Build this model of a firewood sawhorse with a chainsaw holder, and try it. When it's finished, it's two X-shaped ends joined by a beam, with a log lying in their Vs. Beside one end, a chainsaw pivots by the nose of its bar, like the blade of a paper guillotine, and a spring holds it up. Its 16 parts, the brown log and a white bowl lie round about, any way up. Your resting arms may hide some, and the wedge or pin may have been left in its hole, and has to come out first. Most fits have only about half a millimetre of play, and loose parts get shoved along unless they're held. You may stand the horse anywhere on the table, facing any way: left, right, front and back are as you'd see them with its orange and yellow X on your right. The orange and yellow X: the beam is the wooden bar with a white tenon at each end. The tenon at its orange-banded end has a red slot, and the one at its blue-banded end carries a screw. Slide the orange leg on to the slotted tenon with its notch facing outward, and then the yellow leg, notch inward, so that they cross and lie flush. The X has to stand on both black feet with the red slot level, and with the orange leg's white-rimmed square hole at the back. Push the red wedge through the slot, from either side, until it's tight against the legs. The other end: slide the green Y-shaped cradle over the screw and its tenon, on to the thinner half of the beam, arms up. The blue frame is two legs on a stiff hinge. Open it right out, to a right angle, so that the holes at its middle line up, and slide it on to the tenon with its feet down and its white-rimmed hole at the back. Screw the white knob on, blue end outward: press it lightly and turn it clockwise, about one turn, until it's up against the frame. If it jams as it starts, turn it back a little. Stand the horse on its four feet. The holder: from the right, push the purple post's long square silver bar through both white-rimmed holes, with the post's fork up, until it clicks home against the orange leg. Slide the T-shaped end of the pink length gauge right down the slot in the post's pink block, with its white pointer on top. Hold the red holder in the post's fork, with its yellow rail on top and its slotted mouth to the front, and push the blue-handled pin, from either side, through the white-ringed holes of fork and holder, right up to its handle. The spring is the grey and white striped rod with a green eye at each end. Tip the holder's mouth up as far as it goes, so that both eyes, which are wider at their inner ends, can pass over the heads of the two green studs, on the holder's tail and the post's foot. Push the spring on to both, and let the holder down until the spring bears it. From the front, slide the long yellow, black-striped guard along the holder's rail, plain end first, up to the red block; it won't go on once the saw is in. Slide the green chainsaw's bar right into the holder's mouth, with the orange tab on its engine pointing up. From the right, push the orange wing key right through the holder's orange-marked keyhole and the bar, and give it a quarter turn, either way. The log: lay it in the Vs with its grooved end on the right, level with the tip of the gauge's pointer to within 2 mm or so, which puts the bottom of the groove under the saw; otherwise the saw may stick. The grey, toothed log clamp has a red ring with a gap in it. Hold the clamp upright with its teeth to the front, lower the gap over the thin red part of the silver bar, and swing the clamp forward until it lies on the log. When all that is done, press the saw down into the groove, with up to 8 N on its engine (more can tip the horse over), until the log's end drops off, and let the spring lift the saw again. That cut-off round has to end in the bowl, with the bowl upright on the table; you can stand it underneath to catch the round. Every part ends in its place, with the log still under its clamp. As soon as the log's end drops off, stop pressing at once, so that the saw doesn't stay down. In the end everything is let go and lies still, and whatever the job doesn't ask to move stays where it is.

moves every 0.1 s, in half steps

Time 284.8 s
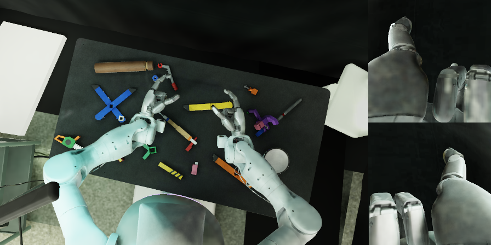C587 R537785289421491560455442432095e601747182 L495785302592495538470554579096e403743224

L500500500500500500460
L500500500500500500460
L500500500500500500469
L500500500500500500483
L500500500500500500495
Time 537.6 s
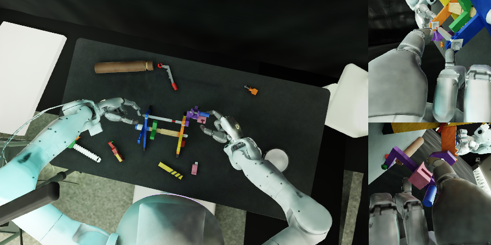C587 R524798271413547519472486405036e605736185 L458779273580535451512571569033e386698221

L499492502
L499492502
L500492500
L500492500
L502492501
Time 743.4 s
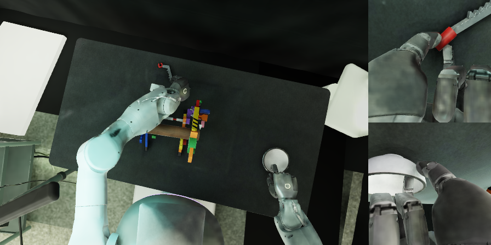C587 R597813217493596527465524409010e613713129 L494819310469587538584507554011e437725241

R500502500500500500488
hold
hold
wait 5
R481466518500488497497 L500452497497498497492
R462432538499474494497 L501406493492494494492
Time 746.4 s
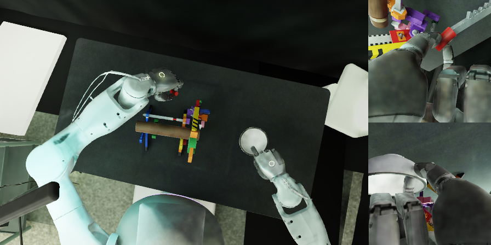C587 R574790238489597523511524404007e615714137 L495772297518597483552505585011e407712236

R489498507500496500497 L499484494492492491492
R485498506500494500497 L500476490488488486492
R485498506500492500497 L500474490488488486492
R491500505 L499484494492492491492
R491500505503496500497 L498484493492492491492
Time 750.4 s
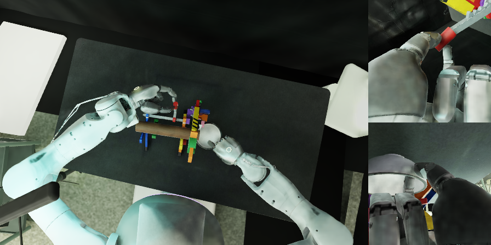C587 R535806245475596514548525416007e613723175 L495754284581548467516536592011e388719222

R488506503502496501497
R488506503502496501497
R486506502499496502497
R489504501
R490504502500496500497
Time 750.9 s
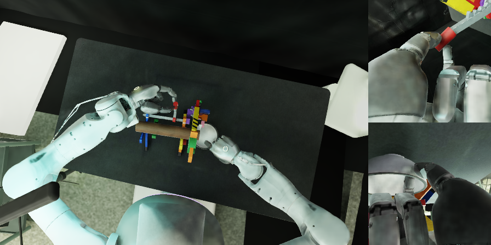C587 R532808245474596512551525417007e612724179 L495754284581548467516536592011e388719222

R490504502
R492502501
R493502502502498501497
R493502502
R492502501500496500497
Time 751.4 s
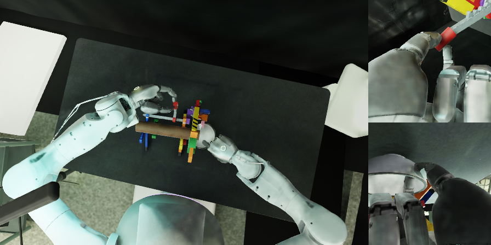C587 R530809245473596512552525418007e611725181 L495754284581548467516536592011e388719222

R494502501
R496502502
R493502502
R493502502502498501497
R493502502
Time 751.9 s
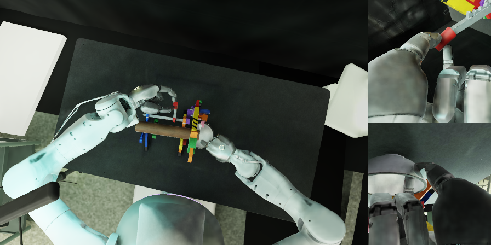C587 R528810246473596512553525419007e610725182 L495754284581548467516536592011e388719222

R492502501500498500497
R493502502
R493502502500498500497
R496502502
hold
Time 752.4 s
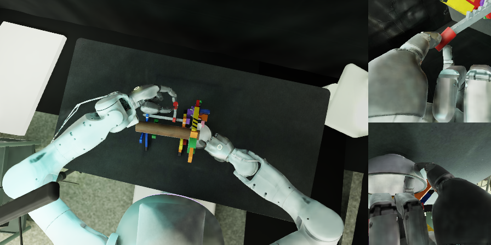C587 R527811246473596511555525420007e609726184 L495754284581548467516536592011e388719222

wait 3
R500500500 L500502500
R500504500 L500506500502496501492
R498506499 L500508500
R498504499 L498510499500496503492
R500504500 L500508500500494503492
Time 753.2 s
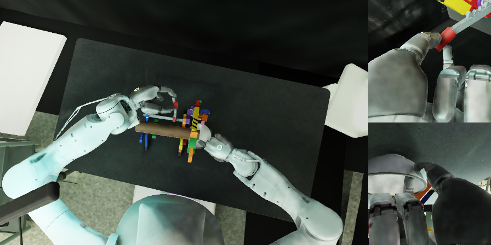C587 R526812246473596511555525420007e609727184 L496755284582550471512535593011e388720222

R500504500 L500506500
L498504499
hold
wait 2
L500504500
L500508500502500501492
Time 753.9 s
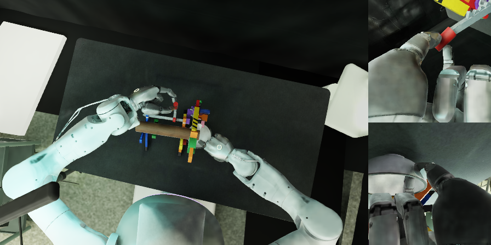C587 R526812246473596511555525420007e609727184 L495756284582550471511535593011e387720222

L500506500
L501504498
L501506498
L500508500
L500508500
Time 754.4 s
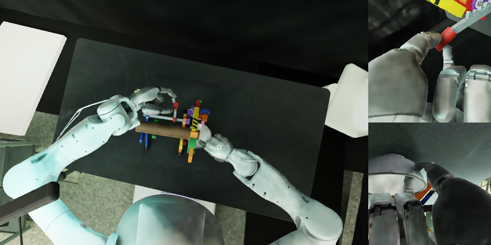C587 R526812246473596511555525420007e609727184 L495758284582550472511534593011e388720222

L500508500
L500508500
L500508497
L500508497
L500508500
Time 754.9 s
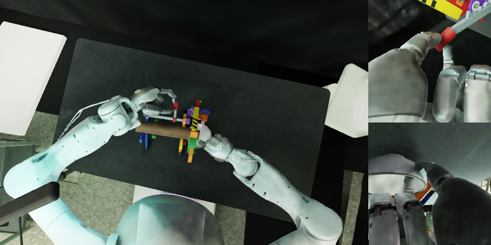C587 R526812246473596511555525420007e609727184 L495760284582551472511534593011e388721222

L500508500
L500506500
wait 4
L500500500
hold
hold
hold
L500500497503500500493
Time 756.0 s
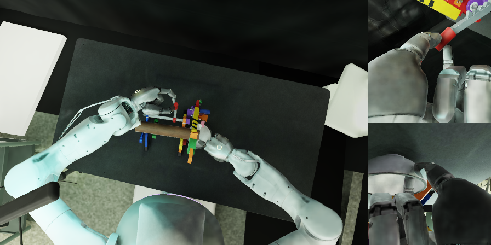C587 R526812246473596511555525420007e609727184 L495761284582551472511534593011e388721222

L499498494506500499493
L498498493507500498493
L498498493507500498493
L499498492506500499493
L499498492507500501493
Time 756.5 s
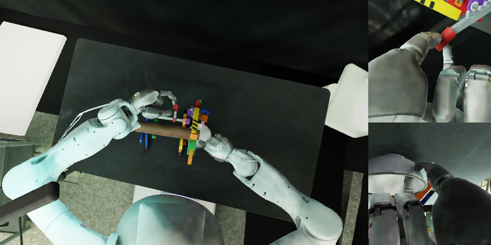C587 R526812246473596511555525420007e609727184 L495760282582551475512528595011e386721220

L498498493508500499493
L498498493507500498493
L498498493506500499493
L498498493506500499493
L499498494504500498493
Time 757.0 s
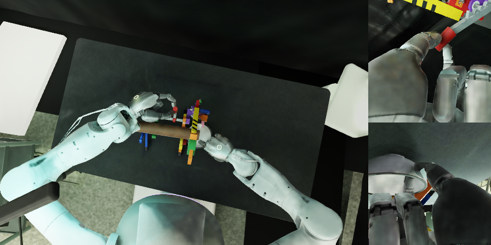C587 R526812246473596511555525420007e609727184 L495759280582552478512522597011e385721218

L499500494506500499493
L501500493507500498493
L498498493507500498493
L498498493506500499493
L498500493506500499493
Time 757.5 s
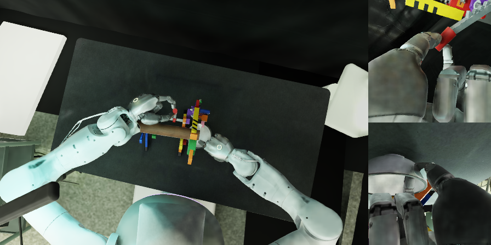C587 R526812246473596511555525420007e609727184 L495759278583553482512515598011e384721217

L499500492506500499493
L499498492506500499493
L499498492507500498493
L499500492507500498493
L498500493506502499493
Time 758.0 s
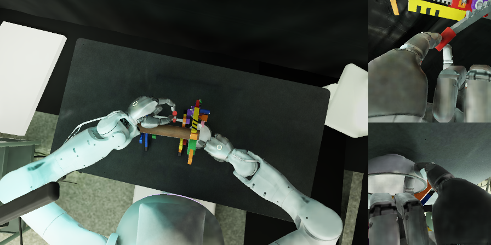C587 R526812246473596511555525420007e609727184 L494759276584553485512509599011e382721216

L499500494506502499493
L499500494
L498500493503500500493
L499500492506500499493
L499500492
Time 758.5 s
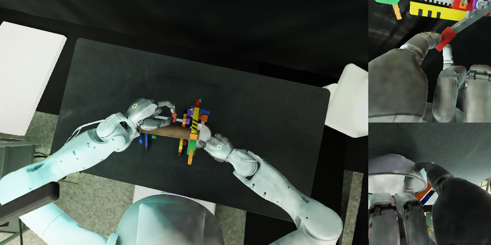C587 R526812246473596511555525420007e609727184 L494758275584553487513505599011e381721214

L499500492503500500493
L499500492506500499493
L499500492
L498500490504500498493
L498500490
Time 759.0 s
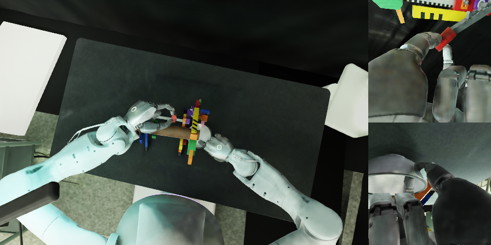C587 R526812246473596511555525420007e609727184 L494758273584553489512500599011e380721213

L499502492503500500493
L501502493
L501502493503502500493
L499502492506502499493
L498502490
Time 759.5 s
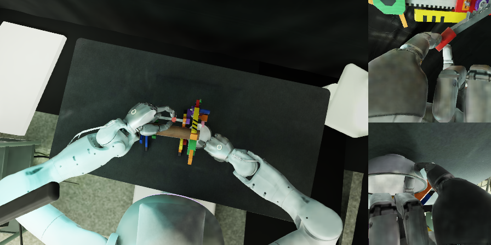C587 R526812246473596511555525420007e609727184 L494758271584553491513496599011e380721212

L499502492503500500493
L499502492504500498493
L499502492504500498493
L499502492504500501493
L499502489504500501493
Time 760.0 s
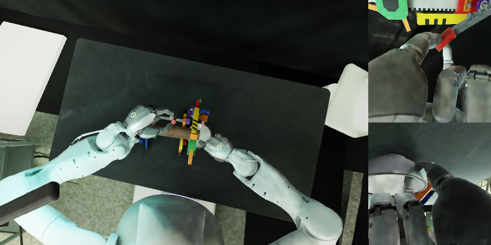C587 R526812246473596511555525420007e609727184 L493758269585553493513492599011e379721211

L499502492504500498493
L499502492
L499502492503502500493
L498502493
L498502493503500500493
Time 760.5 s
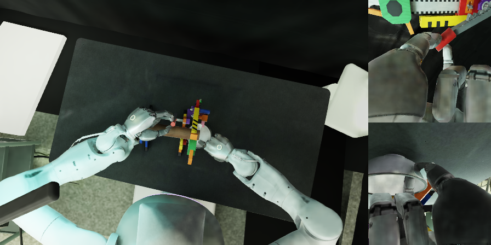C587 R526812246473596511555525420007e609727184 L493759267585552495513489598010e378721210

L499504492506500499493
L499504492
L499504492503500500493
L499504492504500498493
L499504492504500498493
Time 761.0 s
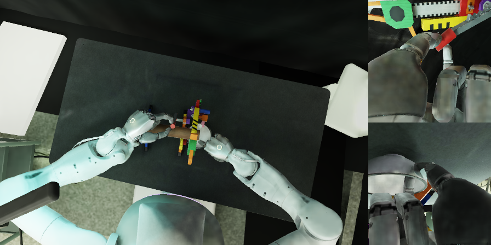C587 R526812246473596511555525420007e609727184 L493759265586552498512483598010e378721209

L499504492
L499504492503500500493
L499502492504500501493
L499502492
L498504493503500500493
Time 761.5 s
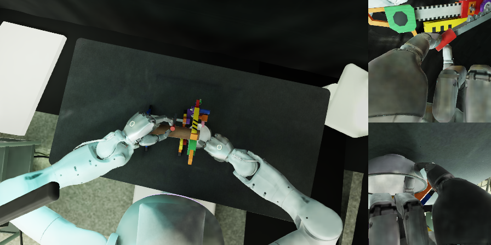C587 R526812246473596511555525420007e609727184 L492760264586552500512480597010e377721208

L498504493504502498494
L499504492504502498494
L499504492504500501494
L499506492503500500494
L499506492503500500494
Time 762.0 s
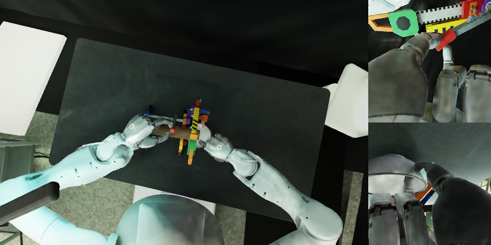C587 R526812246473596511555525420007e609727184 L492760262586551502513476596010e377721208

L499504492503500500494
L499504492503500500494
L499506492504500501494
L499506492503500500494
L498504493503502500494
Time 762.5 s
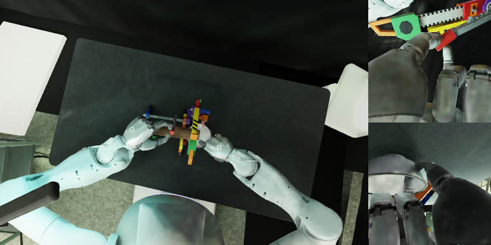C587 R526812246473596511555525420007e609727184 L492761260586550504512471595010e377722207

L498506493
L499506492503500500494
L499506492504500498494
L499506492503500500494
L499506492504500501494
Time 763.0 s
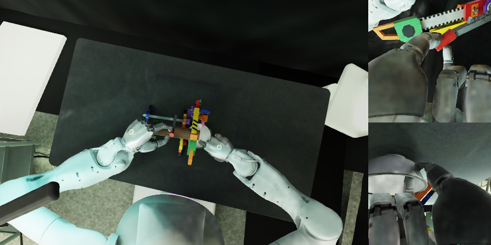C587 R526812246473596511555525420007e609727184 L491762258587549506512467594010e376722206

L499506492
L499508492503502500494
L499508492504502498494
L499508492503500500494
L499508492503500500494
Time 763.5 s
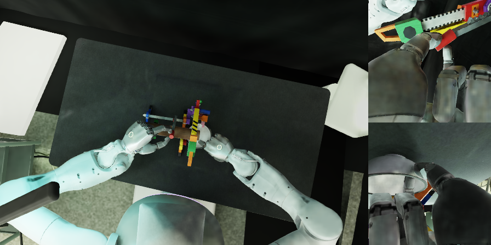C587 R526812246473596511555525420007e609727184 L491763257587548508512463592010e376723206

L501506493
L501506493502500501494
L499508492503500503494
L499510492503502500494
L499510492503502500494e499512492
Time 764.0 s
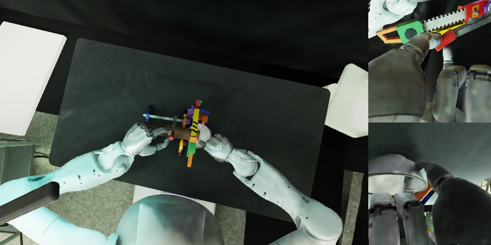C587 R526812246473596511555525420007e609727184 L491764256588547510512459590010e376723206

L499510492503500500494e498512490
L499510492502500501494
L499510492502500501494
L499510492503500500494
L499510492503502500494
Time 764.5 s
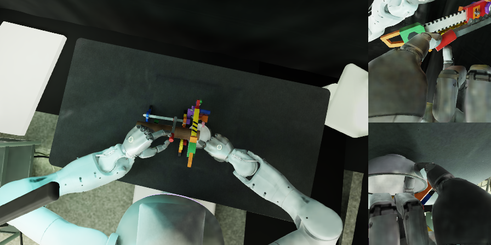C587 R526812246473596511555525420007e609727184 L491765254588546512511455589010e376725205

L499510492502502501494
L498508493502500501494
L499510494502500501494
L501510493504502501494e499514492
L499510492e499516489
